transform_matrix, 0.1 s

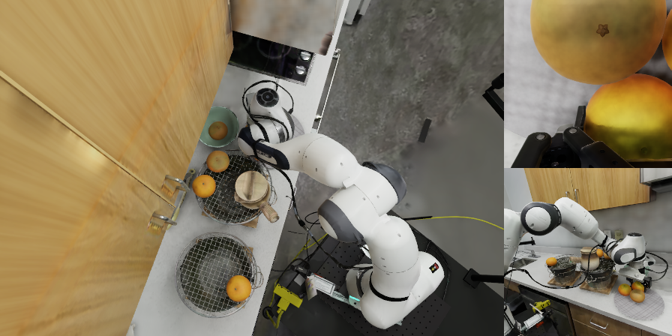R 680 -166 211, 12 4 -99, -16 99 2, 76. Camera 353 220 1510, 18 -20 -96, -76 -65 0
matrix: -0.980 -0.157 0.123 0.680 -0.153 0.987 0.044 -0.166 -0.129 0.024 -0.991 0.211; gripper: 0.076

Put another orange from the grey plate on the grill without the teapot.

matrix: -0.979 -0.165 0.122 0.679 -0.161 0.986 0.044 -0.165 -0.127 0.023 -0.992 0.212; gripper: 0.035
